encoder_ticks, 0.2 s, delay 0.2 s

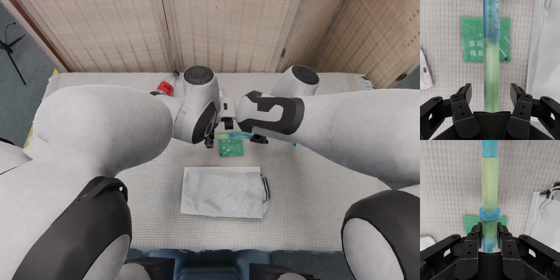R joints 6 13 5 -135 21 148 34, 499 -127 100, -2 21 -98, -100 -8 0, 20. L joints -24 15 0 -132 -7 148 22, 487 26 98, 0 -7 -100, -100 -8 1, 55. Camera 132 1 854, 41 3 -91, 5 -100 -1
2120,2191,2104,509,2283,3727,2433,20,1773,2220,2050,550,1966,3734,2304,55

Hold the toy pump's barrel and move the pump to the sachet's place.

2123,2195,2107,512,2284,3729,2438,0,1774,2220,2049,549,1964,3736,2305,55
